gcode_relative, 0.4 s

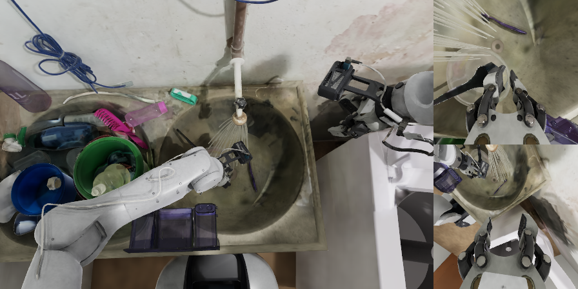R 448 -277 334, 20 29 -94, 80 -59 -1, 60. L 395 -39 -22, 9 -30 -95, -87 -48 7, 8. Camera 239 -2 854, 30 -1 -96, -3 -100 0

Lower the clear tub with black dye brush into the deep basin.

T1 G91 G1 X0.0 Y0.0 Z0.0 A0.0 B0.0 C0.0 S60.1
T2 G91 G1 X-16.4 Y-34.7 Z-44.7 A-0.1 B1.9 C-6.7 S0.0
